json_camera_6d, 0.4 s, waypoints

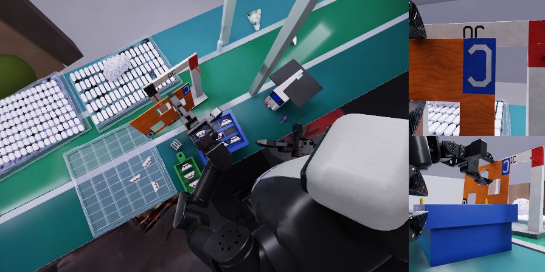R 275 32 823, -99 -15 3, 0 19 98, 20. L -148 -167 715, -61 -75 26, 7 28 96, 78. Camera 927, 0 -19 -98
{"right": {"position": [0.275, 0.032, 0.823], "rotation": [0.157, -0.970, 0.187, 0.003, 0.190, 0.982], "gripper": 0.020}, "left": {"position": [-0.148, -0.167, 0.715], "rotation": [0.787, -0.605, 0.122, 0.066, 0.279, 0.958], "gripper": 0.078}}

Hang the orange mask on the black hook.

{"right": {"position": [0.275, 0.032, 0.823], "rotation": [0.158, -0.970, 0.187, 0.004, 0.190, 0.982], "gripper": 0.020}, "left": {"position": [-0.155, -0.176, 0.717], "rotation": [0.796, -0.593, 0.117, 0.071, 0.283, 0.956], "gripper": 0.036}}
